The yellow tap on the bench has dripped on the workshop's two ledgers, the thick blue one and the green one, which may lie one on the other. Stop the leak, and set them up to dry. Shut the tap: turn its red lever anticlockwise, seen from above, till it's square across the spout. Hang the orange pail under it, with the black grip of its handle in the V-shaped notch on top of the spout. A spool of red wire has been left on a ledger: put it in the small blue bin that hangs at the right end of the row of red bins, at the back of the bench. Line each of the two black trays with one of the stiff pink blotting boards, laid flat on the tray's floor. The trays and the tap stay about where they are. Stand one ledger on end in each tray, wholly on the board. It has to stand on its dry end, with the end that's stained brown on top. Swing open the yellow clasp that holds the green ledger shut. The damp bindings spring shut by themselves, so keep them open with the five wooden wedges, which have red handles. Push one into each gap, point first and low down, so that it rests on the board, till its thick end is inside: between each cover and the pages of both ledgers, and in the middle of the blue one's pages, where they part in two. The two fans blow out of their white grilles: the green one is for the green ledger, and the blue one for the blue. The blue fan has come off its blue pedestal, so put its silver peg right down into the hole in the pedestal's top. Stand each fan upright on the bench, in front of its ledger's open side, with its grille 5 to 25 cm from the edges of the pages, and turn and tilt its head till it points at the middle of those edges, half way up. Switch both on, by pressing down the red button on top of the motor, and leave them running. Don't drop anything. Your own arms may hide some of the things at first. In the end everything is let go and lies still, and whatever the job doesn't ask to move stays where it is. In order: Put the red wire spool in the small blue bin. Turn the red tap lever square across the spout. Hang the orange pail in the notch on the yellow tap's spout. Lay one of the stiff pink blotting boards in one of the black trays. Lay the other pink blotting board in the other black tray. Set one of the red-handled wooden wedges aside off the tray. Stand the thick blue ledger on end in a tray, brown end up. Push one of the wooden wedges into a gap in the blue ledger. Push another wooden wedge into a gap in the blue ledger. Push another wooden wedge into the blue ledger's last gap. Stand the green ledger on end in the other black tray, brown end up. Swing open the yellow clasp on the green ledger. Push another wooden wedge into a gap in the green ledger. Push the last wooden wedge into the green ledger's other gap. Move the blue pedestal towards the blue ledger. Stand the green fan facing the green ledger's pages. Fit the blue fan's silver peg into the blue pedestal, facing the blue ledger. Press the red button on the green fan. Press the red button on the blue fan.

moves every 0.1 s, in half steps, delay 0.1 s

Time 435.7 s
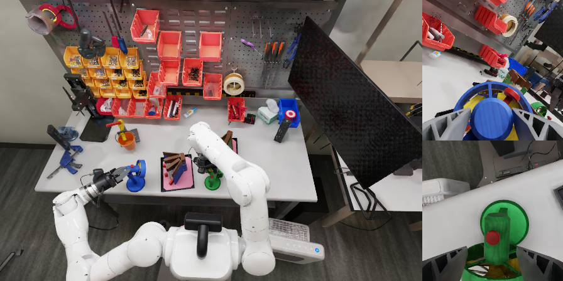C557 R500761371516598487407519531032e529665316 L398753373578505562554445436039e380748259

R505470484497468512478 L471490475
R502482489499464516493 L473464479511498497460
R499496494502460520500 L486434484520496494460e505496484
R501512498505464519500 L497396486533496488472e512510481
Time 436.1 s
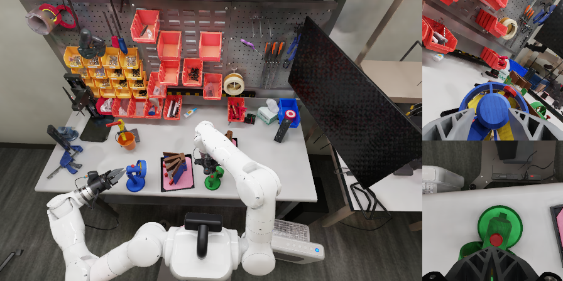C557 R501757369509599489401510507000e538663314 L393749369577501563554447435018e380748258

R502524501508468517500e593518517 L501378487541494487492
R502526501506476513500e589528527 L504364486544494485500
R492524497503484514500 L505360484547494484500
R495514497501492506500 L505360484547494484500
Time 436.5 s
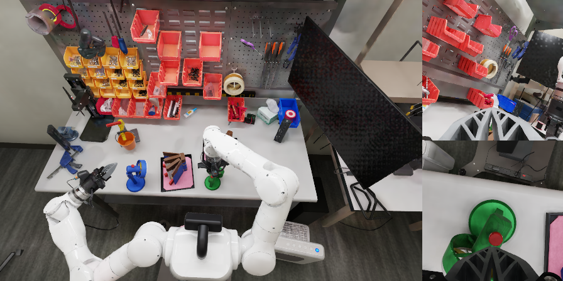C557 R502761370500600495401499488000e552665315 L392725367573476564553461425000e383753256

R499504497 L506362483546494486500
Re523518516 L509360485545496488500
Re529522518 L511360486545496488500
R496500500 L525366497539500494500
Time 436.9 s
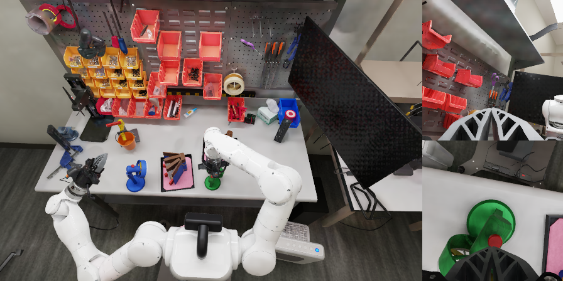C557 R502762369499600495401499486000e556667317 L391698365566450557555480419000e384759261

L542372507533504499500
L572400532516510517500
Re520518513 L592428552499514528500e454434568
Re522520514 L598468563483516534500e455420562
